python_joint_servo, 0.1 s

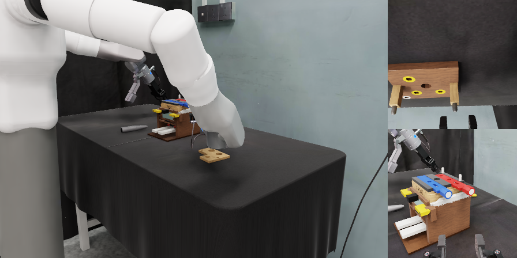R joints 65 55 -116 -74 84 -49 34, 475 -171 128, 50 87 -2, 87 -50 2, 35. L joints -76 37 91 -52 77 -34 -24, 668 336 81, 59 5 -81, -7 100 0, 26. Camera -209 -975 360, 61 75 -26, 77 -63 -1
right.servo_j([1.140, 0.968, -2.029, -1.289, 1.463, -0.863, 0.586])
right.gripper.move(0.035)
left.servo_j([-1.333, 0.648, 1.587, -0.902, 1.344, -0.587, -0.412])
left.gripper.move(0.026)

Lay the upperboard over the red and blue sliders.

left.servo_j([-1.326, 0.634, 1.587, -0.883, 1.344, -0.582, -0.411])
left.gripper.move(0.027)
